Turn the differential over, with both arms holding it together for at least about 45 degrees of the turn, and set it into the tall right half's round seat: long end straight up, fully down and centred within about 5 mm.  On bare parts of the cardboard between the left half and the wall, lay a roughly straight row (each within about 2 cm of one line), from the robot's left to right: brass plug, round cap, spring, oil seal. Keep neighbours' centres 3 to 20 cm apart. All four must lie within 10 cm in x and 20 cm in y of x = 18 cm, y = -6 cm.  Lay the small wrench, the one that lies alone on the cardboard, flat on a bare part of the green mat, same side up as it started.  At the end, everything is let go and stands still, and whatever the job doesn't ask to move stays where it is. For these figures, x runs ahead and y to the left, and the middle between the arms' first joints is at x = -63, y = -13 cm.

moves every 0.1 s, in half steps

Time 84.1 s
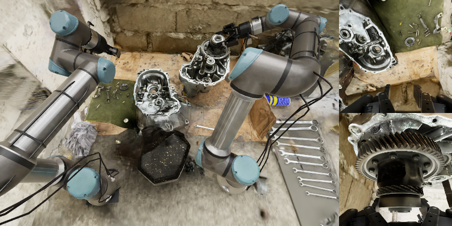C561 R560670456409542505496502400075 L433655416521585548409500540046

R496508501
R496506501
R496506501
R496506501
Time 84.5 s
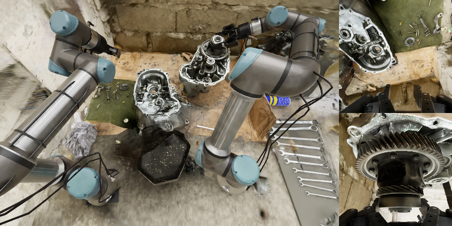C561 R560671456409542505496502400075 L433655416521585548409500540046

R496506501
R496506501
R496506501
R498506501
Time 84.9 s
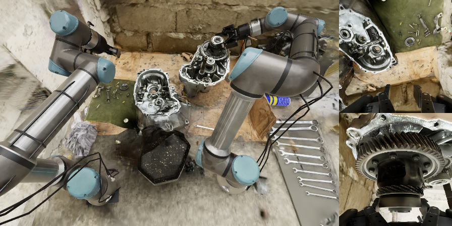C561 R560673456409542505496502400075 L433655416521585548409500540046

R498506501
R498504501
R498504501
R498504501
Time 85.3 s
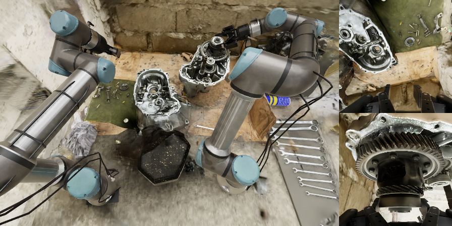C561 R560673456409542505496502400075 L433655416521585548409500540046

R498504501
R496502501
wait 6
R498502499
R499502498501500502490
R501502498
R501502496503500505490
R501502496503500505514
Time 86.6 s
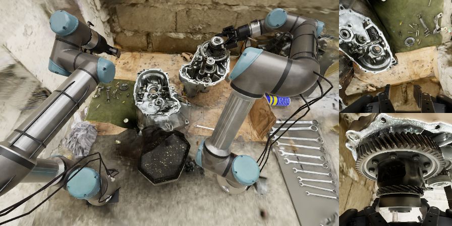C561 R560674456409541505495502400075 L433655416521585548408500540046

R501502498501500502514
R501502498501500502514
R499500498499500502514
R498500499499500502513
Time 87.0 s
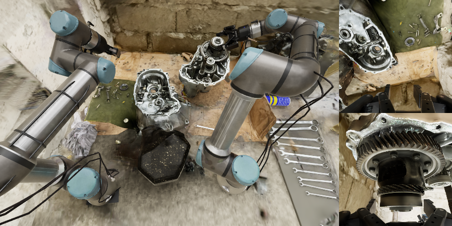C561 R560673456408540506495503400088 L433655416521585548408500540046

hold
hold
hold
hold
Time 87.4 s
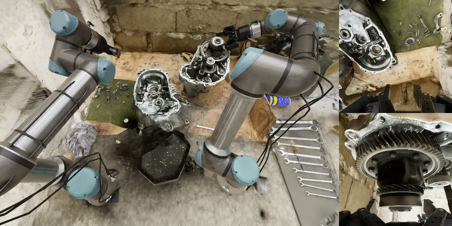C561 R560674456408539506495503400088 L433655416521585548408500540046

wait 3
R511478499
R519454499
R525430482499504489500
R532414465496508483500
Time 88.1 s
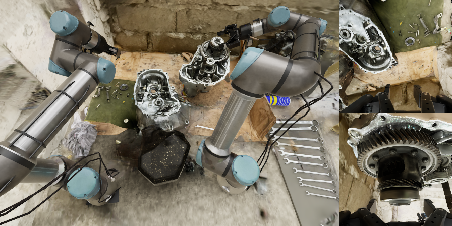C561 R562670455409540505495502400088 L433655416521585548408500540046

R529406437492514469500
R525404413488520458500
R521408396486524449500
R520408385486526445500
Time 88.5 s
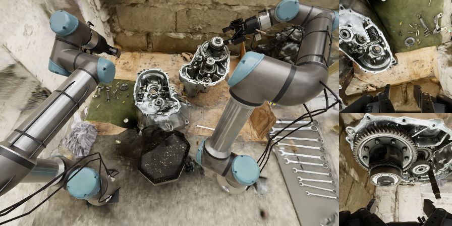C561 R565659446417554509489499401088 L433655416521585548408500540046

R519410379484528442500
R520410377485528440500
R520412377485530440500
R520412377485530440500
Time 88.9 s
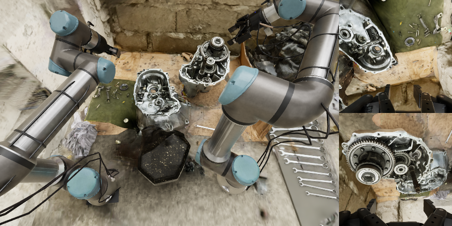C561 R567648432434574513477497403088 L433655416521585548408500540046

R518412376485530440500
R518410375485528440500
R518412376484528442460
R519412381484526444460
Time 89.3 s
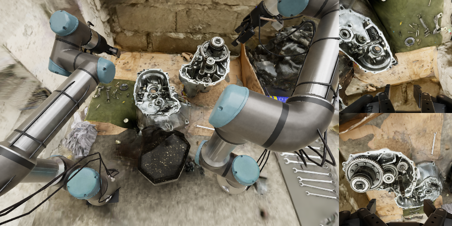C561 R569638417456589514465497406088 L433655416521585548408500540046

R517422397488524451460
R513434410490520458490
R510454438493514471460
R506470460496508483471
